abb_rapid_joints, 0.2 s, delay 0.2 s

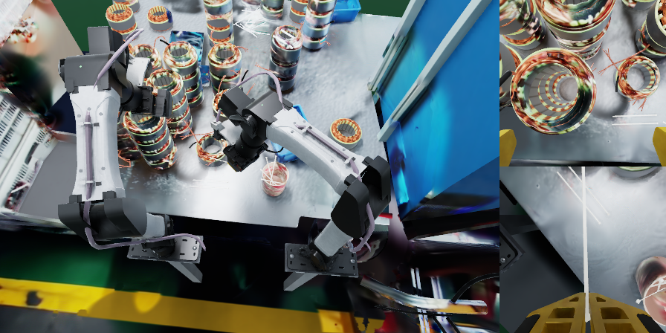R joints 48 91 88 -75 -10 -1, 192 32 210, -1 27 -96, 77 -61 -18, 1. L joints 12 77 97 -83 6 10, 278 273 318, 47 1 -88, 1 -100 -1, 94. Camera -177 -14 878, 48 2 -88, 8 -100 2
T_ROB_R: MoveAbsJ [48.5,91.4,88.1,-75.0,-10.1,-0.9], vmax, fine, tool0;
T_ROB_R: g_MoveTo 0.7;
T_ROB_L: MoveAbsJ [11.8,77.0,96.9,-82.6,5.6,10.4], vmax, fine, tool0;
T_ROB_L: g_MoveTo 94.0;

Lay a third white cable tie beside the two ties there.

T_ROB_R: MoveAbsJ [50.6,96.5,78.3,-61.1,-12.2,-21.0], vmax, fine, tool0;
T_ROB_R: g_MoveTo 0.0;
